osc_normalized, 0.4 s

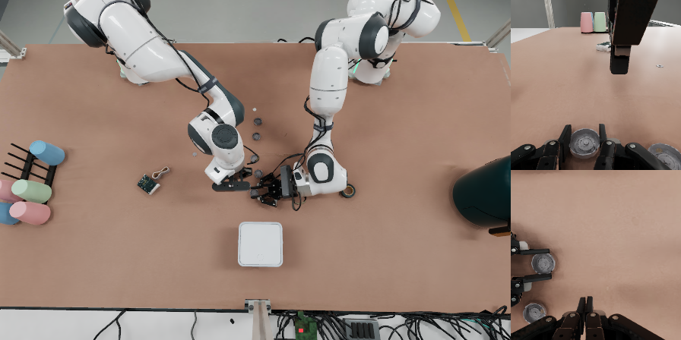R 539 -65 74, 1 -1 -100, 3 -100 1, 5. L 579 3 14, 5 -94 -34, -100 -5 0, 35. Camera 855 22 1061, -33 -1 -94, -1 100 -1

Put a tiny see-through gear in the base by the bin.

[0.089, 0.188, -0.176, 0.006, 0.000, -0.007, 1.00, 0.000, 0.000, 0.000, 0.000, 0.000, 0.000, 1.00]
